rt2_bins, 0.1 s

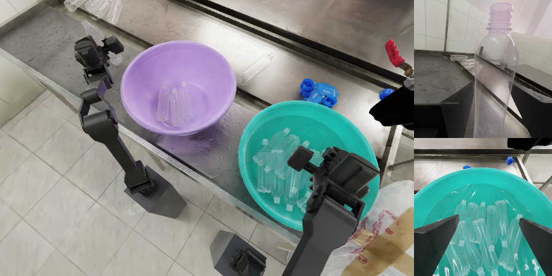R 358 -232 290, 77 0 -63, 0 -100 0, 86. L 334 716 247, 65 75 -9, 74 -61 28, 48. Camera 21 -53 840, 34 23 -91, 59 -81 1

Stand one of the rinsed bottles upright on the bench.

0 128 128 128 128 128 128 0 115 138 110 134 134 138 127
